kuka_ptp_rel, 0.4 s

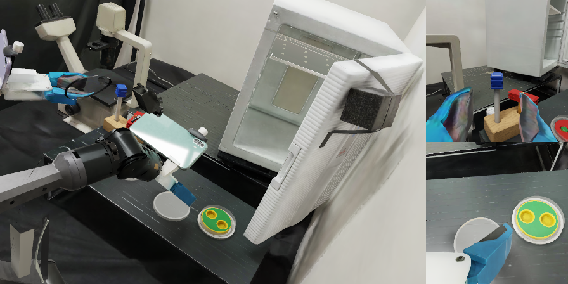R joints -19 54 -53 15 48 119, 313 -339 209, 71 -14 -69, -20 -98 0, 114. L joints -31 70 -36 2 -32 138, 391 -6 295, 79 -61 3, -61 -79 -1, 45. Camera -268 -525 775, 81 18 -56, 39 -87 29

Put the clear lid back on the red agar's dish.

R: PTP_REL {A1 -1.95, A2 0.48, A3 -0.53, A4 -0.09, A5 0.97, A6 -0.61}
R: GRIP(115.0)
L: GRIP(45.2)
